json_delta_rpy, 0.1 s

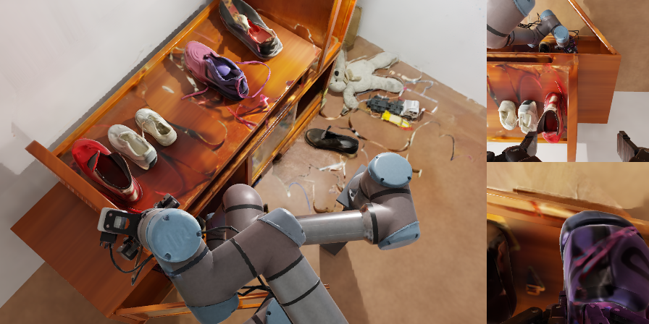R 511 262 109, 50 2 -87, -18 98 -8, 16. L 367 311 1001, 49 -1 -87, 0 100 -1, 88. Camera 45 376 1871, 25 -33 -91, -79 -61 0

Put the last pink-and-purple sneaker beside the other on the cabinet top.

{"right": {"grip": 0.00}}
